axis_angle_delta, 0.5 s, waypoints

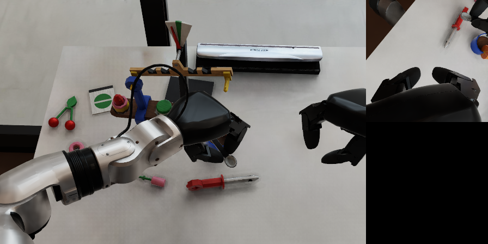R 279 -220 118, -24 35 -91, 82 57 0, 18, tips -13 65 124, -12 91 122, -48 37 56. L 299 -73 82, -28 -37 -89, 49 -84 20, 8, tips 19 78 119, 23 92 124, 51 42 48. Camera -3 -26 708, 50 2 -87, -2 -100 -4

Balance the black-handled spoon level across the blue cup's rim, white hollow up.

right position: 0.2 -0.2 0.1; rotation: 0.02 -0.37 -0.93 0.7; gripper: 2.3; thumb: 0.0 0.1 0.0; index: 0.0 -0.1 0.0
left position: 3.1 0.0 -1.7; rotation: 0.93 -0.36 0.05 14.3; gripper: 0.0; thumb: 0.0 0.0 0.0; index: 0.0 0.0 0.0; middle: 0.0 0.0 0.0
